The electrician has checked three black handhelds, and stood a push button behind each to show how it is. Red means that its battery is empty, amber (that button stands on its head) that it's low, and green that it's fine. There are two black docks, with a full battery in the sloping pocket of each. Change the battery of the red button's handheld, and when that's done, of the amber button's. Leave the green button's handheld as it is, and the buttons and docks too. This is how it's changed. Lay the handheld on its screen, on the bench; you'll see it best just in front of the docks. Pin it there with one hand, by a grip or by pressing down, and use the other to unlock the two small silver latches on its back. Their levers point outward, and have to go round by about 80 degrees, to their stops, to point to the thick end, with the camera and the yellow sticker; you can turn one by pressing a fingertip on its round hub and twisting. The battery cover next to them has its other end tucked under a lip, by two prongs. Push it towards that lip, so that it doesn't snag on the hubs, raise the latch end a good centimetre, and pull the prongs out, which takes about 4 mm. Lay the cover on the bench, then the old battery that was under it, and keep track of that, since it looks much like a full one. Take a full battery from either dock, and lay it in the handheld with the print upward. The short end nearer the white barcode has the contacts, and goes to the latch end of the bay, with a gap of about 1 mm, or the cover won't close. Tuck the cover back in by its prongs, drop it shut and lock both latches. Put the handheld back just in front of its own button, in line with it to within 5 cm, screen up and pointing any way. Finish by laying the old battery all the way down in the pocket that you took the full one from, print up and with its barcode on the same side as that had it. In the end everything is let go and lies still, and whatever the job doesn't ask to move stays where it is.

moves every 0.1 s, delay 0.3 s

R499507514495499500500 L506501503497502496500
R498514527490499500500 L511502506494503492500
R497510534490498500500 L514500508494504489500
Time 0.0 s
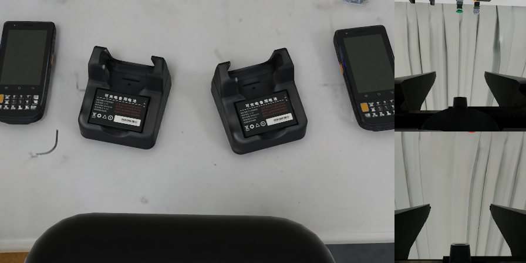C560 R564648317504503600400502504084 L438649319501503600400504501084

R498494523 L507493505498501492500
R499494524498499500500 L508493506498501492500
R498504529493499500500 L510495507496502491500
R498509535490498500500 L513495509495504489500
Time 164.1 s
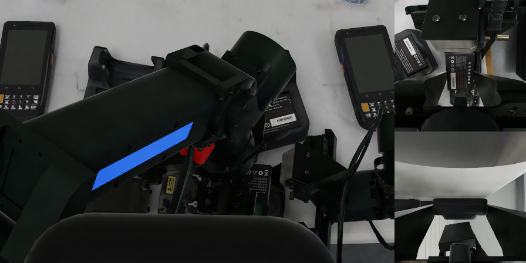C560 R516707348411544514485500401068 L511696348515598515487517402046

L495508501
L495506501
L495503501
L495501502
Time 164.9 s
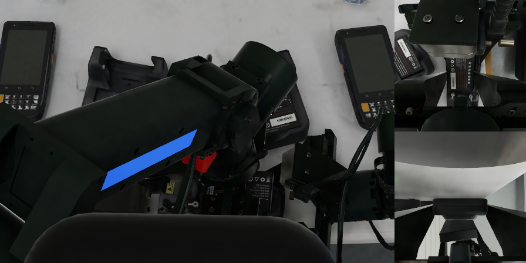C560 R516707348411544514485500401068 L511700348516598514488516402046

L497499501
hold
hold
hold
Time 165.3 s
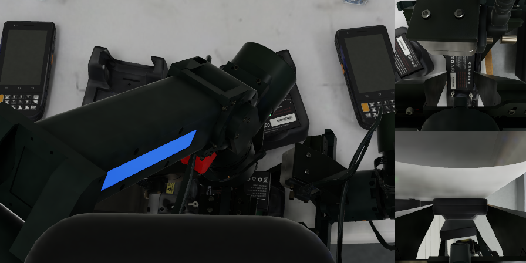C560 R516707348411544514485500401068 L510700348514598515488517402046

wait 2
L500502500
L500505500
L500506500
L500507500
L500506500
L499505500
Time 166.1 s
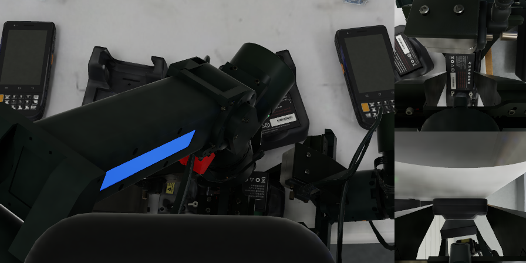C560 R516707348411544514485500401068 L510700348514598515488517402046

L498503499
L496502498
L495501498
L496500497
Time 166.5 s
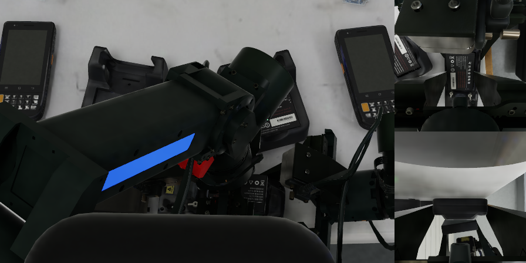C560 R516707348411544514485500401068 L509702348514598515488516402046

L497501497
L498503498498501502490
L498504498496501504490
L498505498495501505490
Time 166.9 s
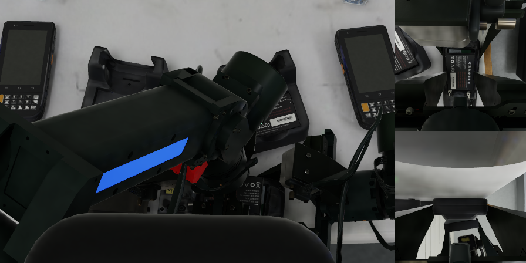C560 R516707348411544514485500401068 L509702347515598516488518402046

L498505498495501505490
L499505498495501505490
L499506498495501505490
L499506498495501505490
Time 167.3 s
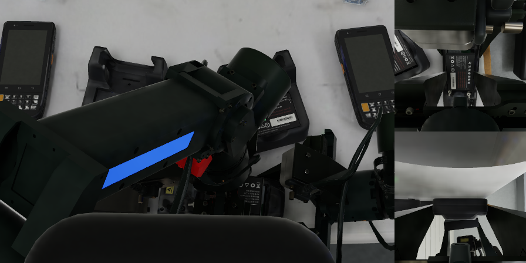C560 R516707348411544514485500401068 L509702348511599512487513402046

L499505499496501505490
L500503499496501504490
L500502499498500503490
L500502499
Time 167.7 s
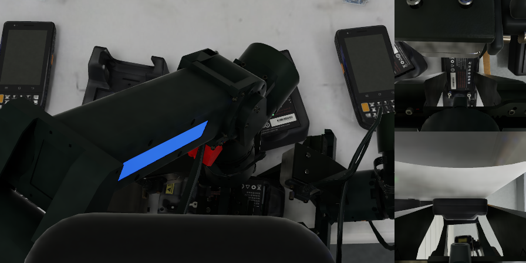C560 R516707348411544514485500401068 L509704348507600506487507401046

L500502499
hold
hold
L500502499
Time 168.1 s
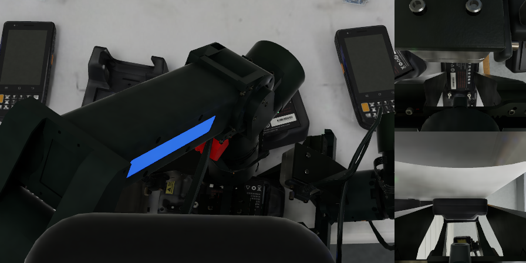C560 R516707348411544514485500401068 L509704348505600505486506401046

hold
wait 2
L500500500499500500514
L499499499499500500511
L497485499499500500512
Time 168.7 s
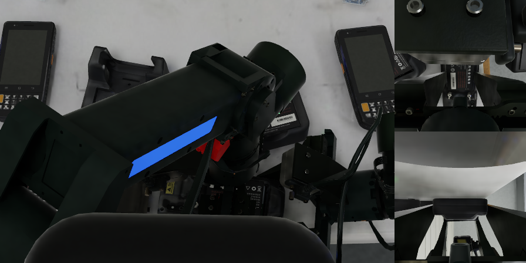C560 R516707348411544514485500401068 L509704348504600505486506401046

L496471500
L483476503499500494505
L470490505498499489500
L466501505497499488500
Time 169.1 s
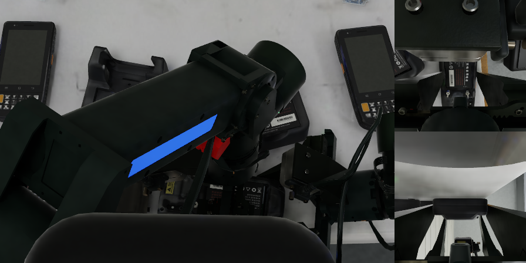C560 R516707348411544514485500401068 L508700347503600504486504401058

L468503506498500488500
L471501505499501486500
L468502506499501486500
L480501506500501490500
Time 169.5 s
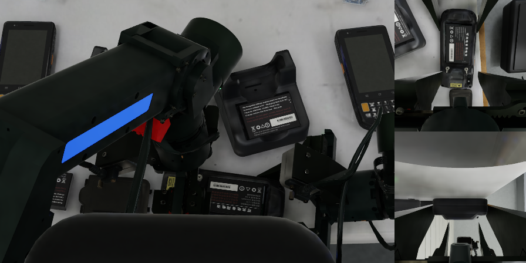C560 R516707348411544514485500401068 L495698348515599500490502401061

L482501505500501491506
L483501502499501490506
L478502504499500490500
L481501505500501491500
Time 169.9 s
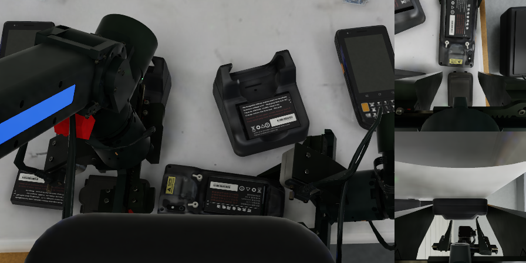C560 R516707348411544514485500401068 L485699349527596499491501400063

L488500503500502492500
L494504501501501494500
L498507500501501497500
L500508500
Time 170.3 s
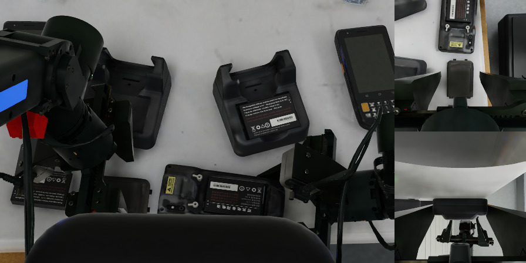C560 R516707348411544514485500401068 L477700350536593497493500400067

L500507502
L499508502
L499508501
L499506501
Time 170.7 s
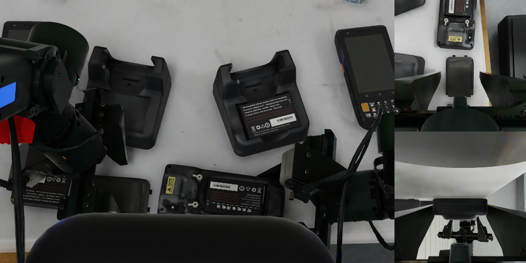C560 R516707348411544514485500401068 L475703350537593497493500400067

L500503501
hold
hold
hold
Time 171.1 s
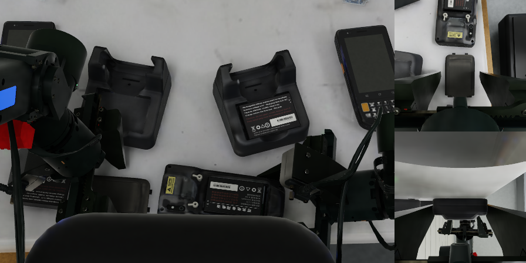C560 R516707348411544514485500401068 L475705350537593497493500400067

hold
hold
hold
L500505500500500499500
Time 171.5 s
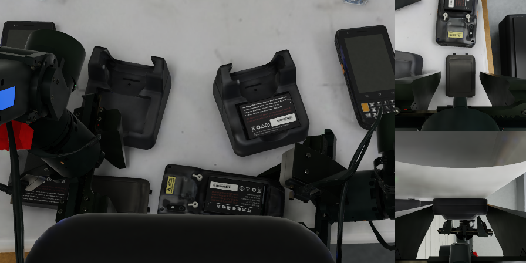C560 R516707348411544514485500401068 L475705350538592498492501400067

L499510500
L500511500
L502508500
L502504501
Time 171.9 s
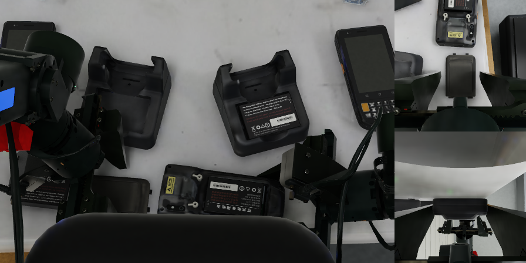C560 R516707348411544514485500401068 L475707350539592498492501400067

L502502500
hold
hold
L501500500499500499460
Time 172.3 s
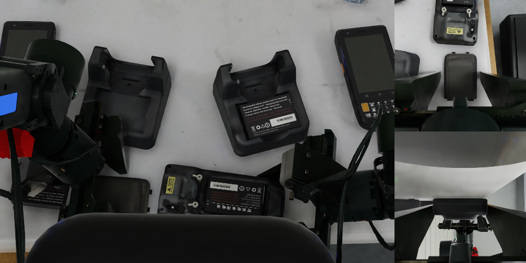C560 R516707348411544514485500401068 L475709350539592498492501400067

L501500499499500499460
L500500500500500500460
L500500501500500501460
L500500500500500500460
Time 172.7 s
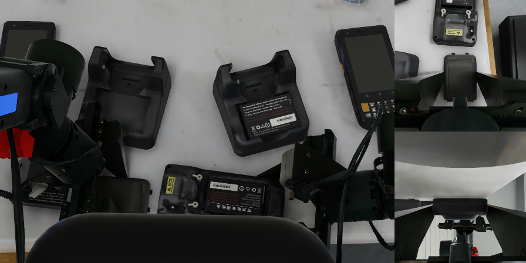C560 R516707348411544514485500401068 L475709350540592497492500400055

L499496499501501508490
L498491498503502516490
L499483499503503522490
L500476501503502522490
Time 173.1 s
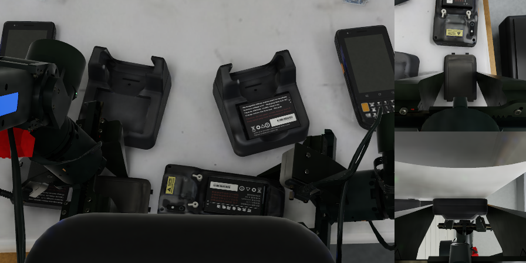C560 R516707348411544514485500401068 L475709350538592497491501400055

L500474502503501522490
L500474501503501523490
L498484500502500515490
L496493499500499507490
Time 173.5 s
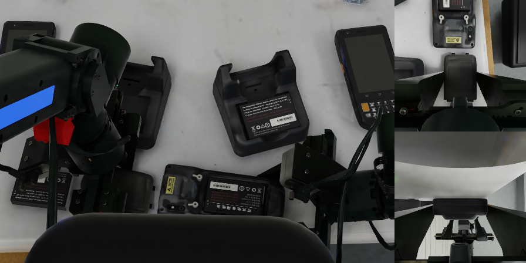C560 R516707348411544514485500401068 L477702350512599500486502401055

L494499499
L496499500
L497499501
L498498500
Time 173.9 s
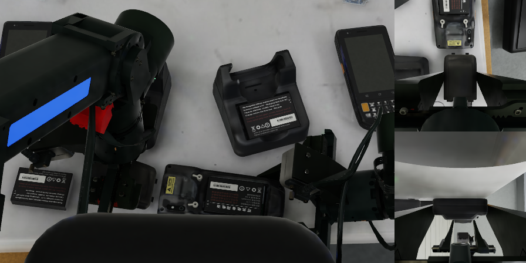C560 R516707348411544514485500401068 L477698350500600501485501401055

L499499500
hold
hold
hold
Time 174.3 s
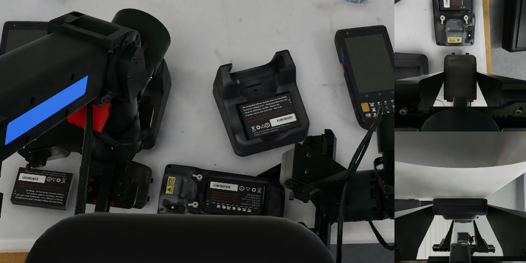C560 R516707348411544514485500401068 L476698350499600501486501401055

L512492498
L523486495
L535489493
L537496493
L532501494499499501490
L531501494
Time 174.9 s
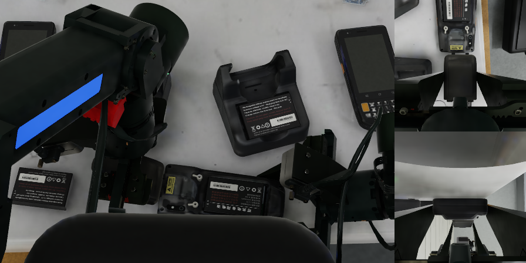C560 R516707348411544514485500401068 L484694350499600502485502401055

L532500495
L531500495
L526501494499498501490
L520501495
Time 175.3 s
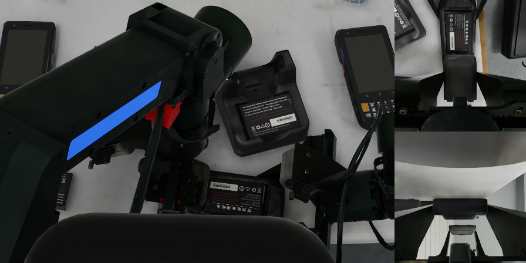C560 R516707348411544514485500401068 L497694349499600502485502401055

L516502496
L513502497
L511502497
L509502497
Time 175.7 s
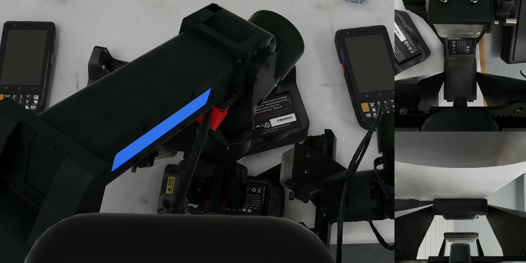C560 R516707348411544514485500401068 L506694348498600502487502401055

L507502498
L504505498
L502508498
L502509499
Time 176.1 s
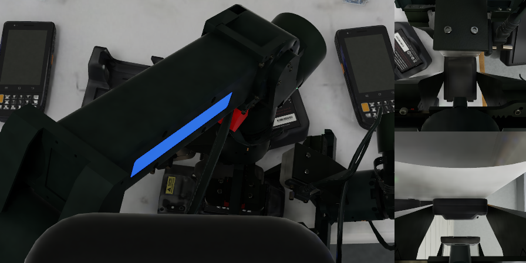C560 R516707348411544514485500401068 L510694348498600502487502401055

L501508499
L500506499
L500504499
L500503499
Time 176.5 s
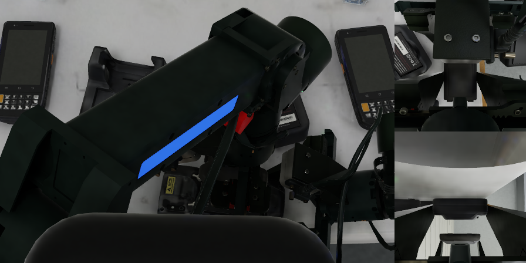C560 R516707348411544514485500401068 L511695348498600502487501401055

L500503498
L500503498
L500503499
hold
hold
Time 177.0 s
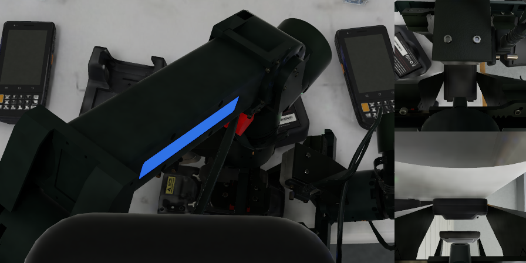C560 R516707348411544514485500401068 L511696347498600501487501401055

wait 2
L500504499
L500508499
L501508499
L501505500
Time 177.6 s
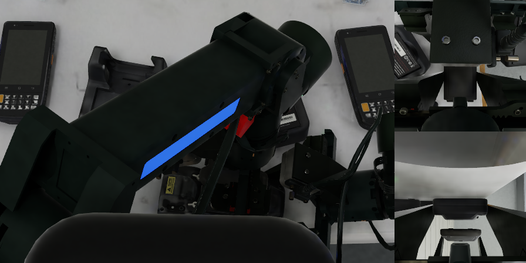C560 R516707348411544514485500401068 L511697347497600501487501401055

L501503500
L501503500
L502503500
L502503499
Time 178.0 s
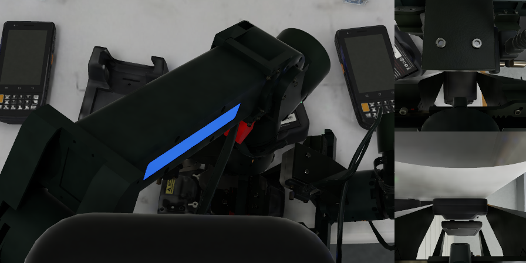C560 R516707348411544514485500401068 L511699347497600501487501401055

L502502499
L503501500
L502501501
L502501501
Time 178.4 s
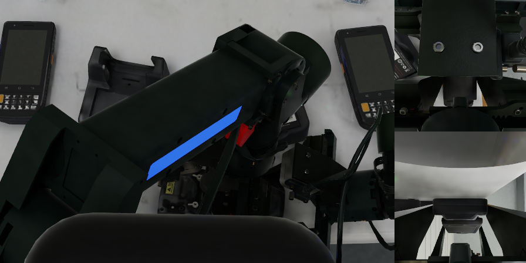C560 R516707348411544514485500401068 L511700347497600501487501401055

L502500501
L502500502500500499490
L502500502
L502500502
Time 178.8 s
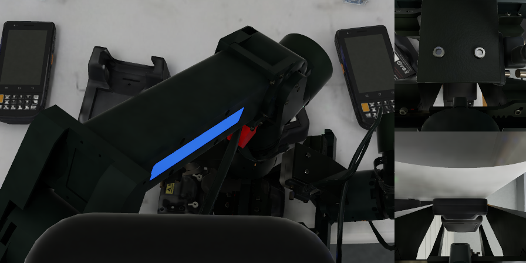C560 R516707348411544514485500401068 L512701347497600501487501401055

L502501501499500496490
L503501501499500493490
L503501500499500492490
L504501500499501492490
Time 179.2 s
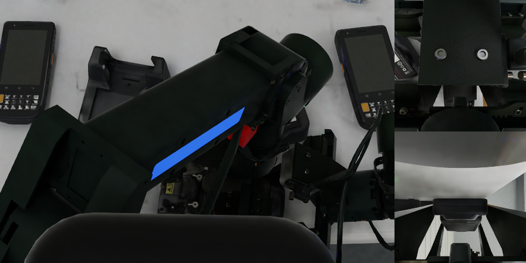C560 R516707348411544514485500401068 L512701347498600501487501401055

L504502500498501488490
L504503500497501484490
L504503500497501483490
L504503500498502484490
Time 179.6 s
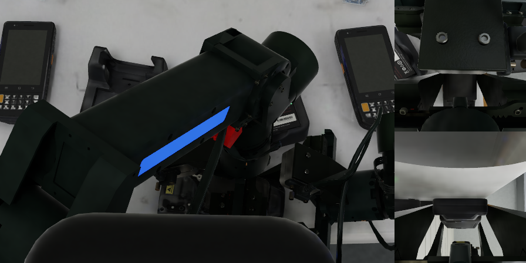C560 R516707348411544514485500401068 L512702347507600500488501401055

L503502500498502487490
L503502500498502490490
L501501499499501492490
L500501499499501493490
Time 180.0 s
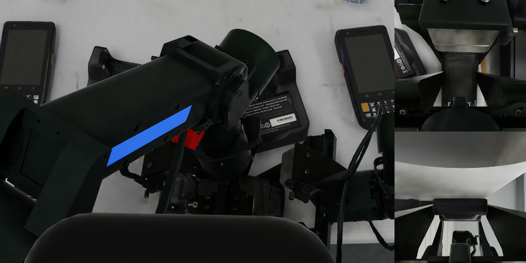C560 R516707348411544514485500401068 L512703348526597497488500401055

L500501499499501496490
hold
hold
hold
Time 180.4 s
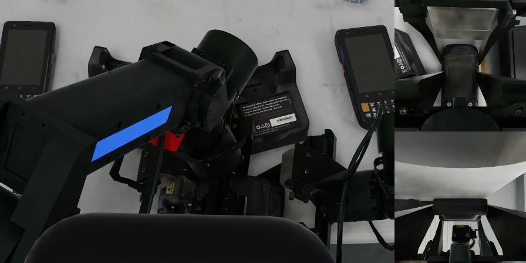C560 R516707348411544514485500401068 L511704348533594496488500401055

L500499499500501499514
L500499500500501499512
L499490500500500500510
L499480501
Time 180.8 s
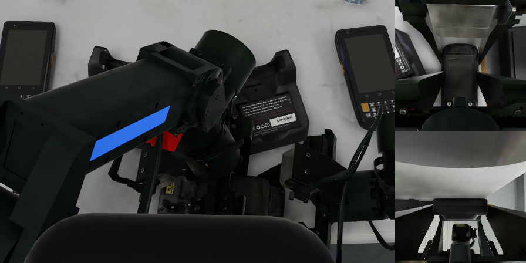C560 R516707348411544514485500401068 L511704348533594496487500401056

L495479502502506501500
L492483503504512503500
L487490502504517505500
L484493503505519506500
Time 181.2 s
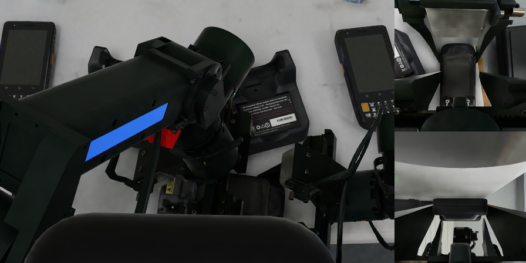C560 R516707348411544514485500401068 L511699347533594495485500401066

L483495504506520506500
L482497503506520507500
L483497504506520507486
L483497505506520506486
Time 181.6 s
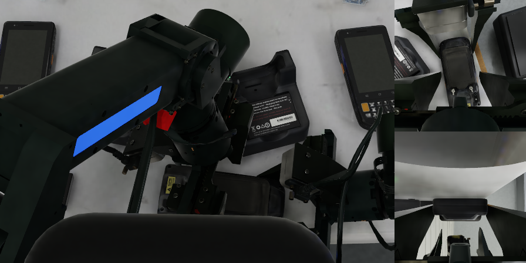C560 R516707348411544514485500401068 L506697347526596493463503407066

L483498506506520506478
L483498506506520506485
L484498507506520507479
L483497507506520507486
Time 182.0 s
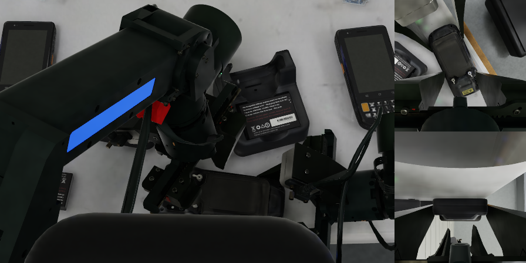C560 R516707348411544514485500401068 L500697348517598493442504419046

L489497506504513504493
L490497505504512504486
L490497505504512504487
L489497505505513504493
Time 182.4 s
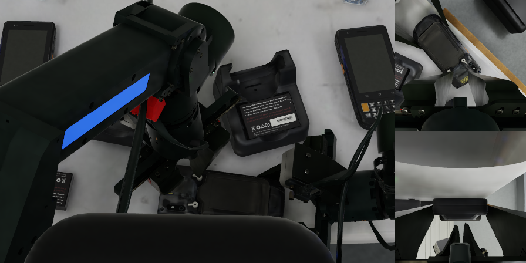C560 R516707348411544514485500401068 L495697349509599495425503434026

L492497504503508503500
L494497505504507502486
L494497505504508502486
L492497506504510503500
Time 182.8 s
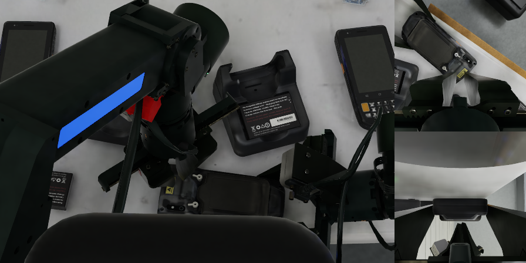C560 R516707348411544514485500401068 L492697349505600496417502445014

L491496506504510503500
L494496505504506502500
L497497504503503501500
L500497504
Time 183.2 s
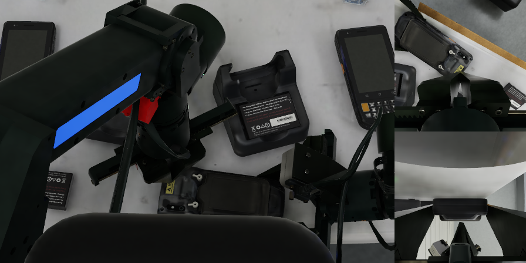C560 R516707348411544514485500401068 L489697350501600498411500454000

L500497504
L500497504
L500497504
L500497503
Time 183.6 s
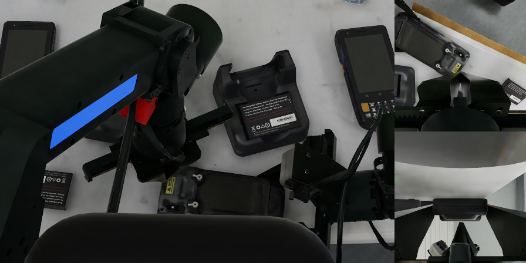C560 R516707348411544514485500401068 L488697350501600499410500457000

L500498503
L500498502
hold
hold
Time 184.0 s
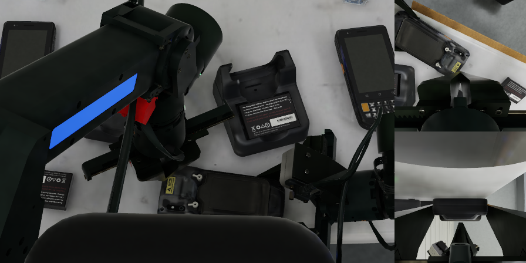C560 R516707348411544514485500401068 L488696351500600500410500457000

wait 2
L510502492
L519505483
L525509479
L523512482
L512513490
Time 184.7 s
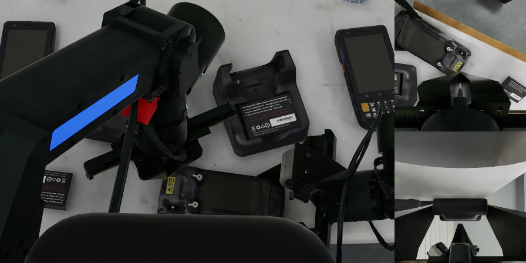C560 R516707348411544514485500401068 L491696349500600501409501458000

L504514495
L500514497
L499514498
L499514498
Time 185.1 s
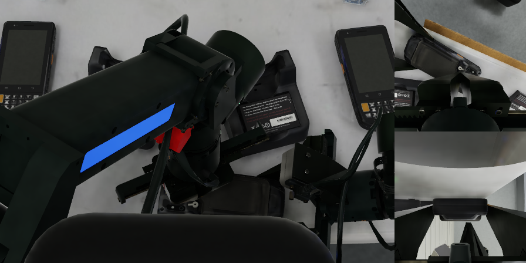C560 R516707348411544514485500401068 L497699345501600502409501458000

L499514498
L499510497
L499507497
L499507497
